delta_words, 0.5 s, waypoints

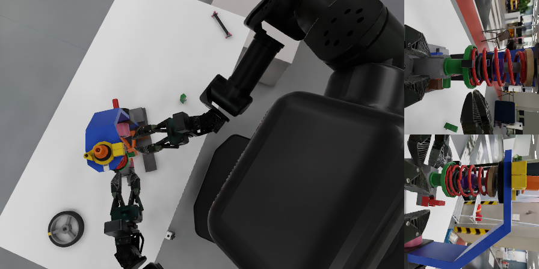R -207 774 111, -95 23 -21, -22 0 98, 25. L -250 823 24, -18 30 94, 98 2 18, 26. Camera 958, 0 98 18, 100 0 0

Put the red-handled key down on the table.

R left 19 down 9 away 1 tipnear 2 ccw 4 tipright 1 open 1 L tipaway 0 close 26
